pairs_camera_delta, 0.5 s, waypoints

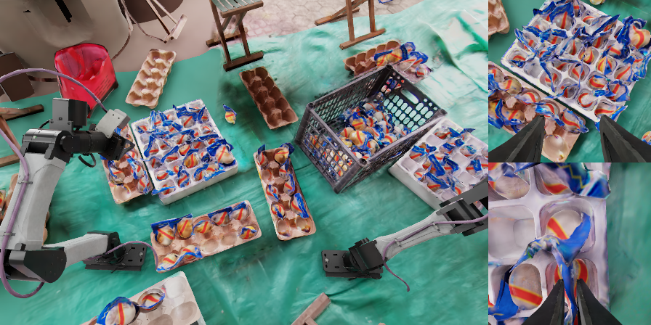R 856 120 945, 28 24 93, 57 74 -36, 10. L -360 -61 787, 30 -7 95, 85 47 -23, 46. Camera 966, 2 -47 -88

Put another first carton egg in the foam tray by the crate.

R: position x=-1 y=+3 z=+2 rotation rx=+0.9 ry=+1.8 rz=-0.4 grip=-5 | L: rotation rx=+0.0 ry=+0.0 rz=+0.0 grip=+1
